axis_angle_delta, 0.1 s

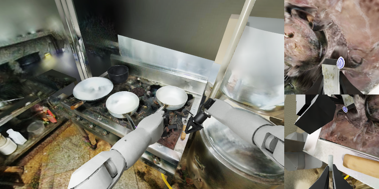R 668 -207 76, -32 61 -72, 85 -15 -50, 5. L 696 -53 15, 24 -6 -97, -97 -2 -24, 22. Base. Camera 153 58 790, 77 0 -63, 0 -100 -1

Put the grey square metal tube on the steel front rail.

right position: 0.0 -0.1 0.0; rotation: -0.19 0.94 0.29 0.1; gripper: 0.0
left position: -0.4 -0.2 0.4; rotation: -0.58 0.33 -0.74 0.4; gripper: 0.0
base: 0.0 0.0 0.0
